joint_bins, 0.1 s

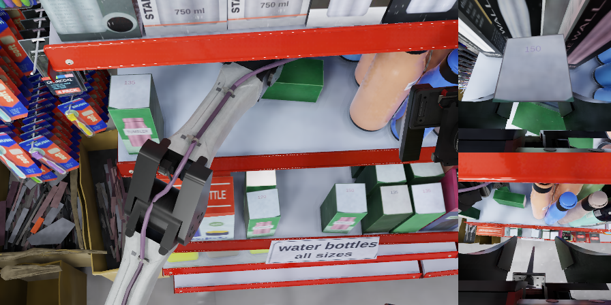R joints -16 58 74 -52 -14 -9, 274 -273 296, 83 1 -56, 0 -100 -1, 87. L joints -34 146 132 -19 -36 -20, 596 -60 111, 89 11 -44, 12 -99 -2, 86. Camera 18 32 884, 38 -4 -93, -11 -99 0

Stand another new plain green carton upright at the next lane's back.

128 128 128 128 128 128 255 128 129 129 128 129 129 255
